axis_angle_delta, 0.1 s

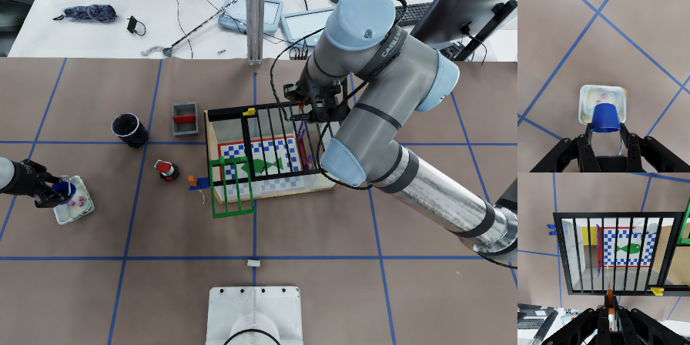R 576 -135 283, 31 4 -95, -12 99 0, 12. L 394 554 115, 10 -3 -99, 82 57 7, 59. Camera 186 -8 796, 35 -2 -94, -1 -100 1

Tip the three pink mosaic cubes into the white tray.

right position: 0.0 0.0 0.0; gripper: 0.0
left position: 1.0 -5.8 1.0; rotation: -0.63 -0.54 0.56 25.9; gripper: 1.9
